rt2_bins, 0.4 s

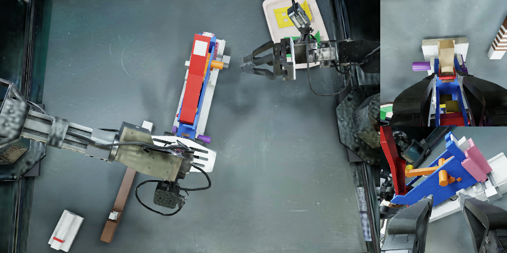R 128 -126 139, 7 97 -24, 73 -21 -65, 31. L -36 21 81, 33 -8 -94, 27 96 1, 23. Camera -199 8 874, 24 0 -97, -4 -100 -1

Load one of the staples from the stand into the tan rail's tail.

0 128 128 128 128 128 128 123 129 128 128 128 128 128 168
